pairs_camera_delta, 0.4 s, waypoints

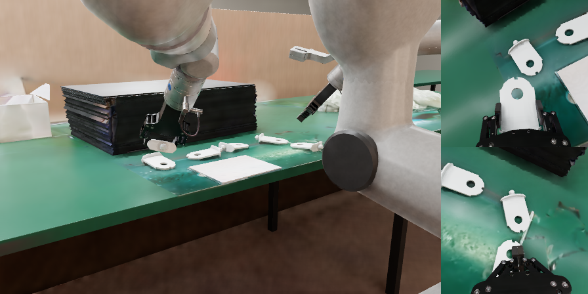R 225 -83 1078, -50 60 62, 43 -45 78, 0. L -123 -12 805, -36 56 75, 93 17 32, 52. Camera 276, 0 -97 -25

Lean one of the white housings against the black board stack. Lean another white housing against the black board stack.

R: position x=+13 y=+5 z=-11 rotation rx=-2.2 ry=+1.8 rz=+0.9 grip=+41 | L: position x=+1 y=+1 z=+0 rotation rx=-0.1 ry=+0.1 rz=-0.1 grip=-40
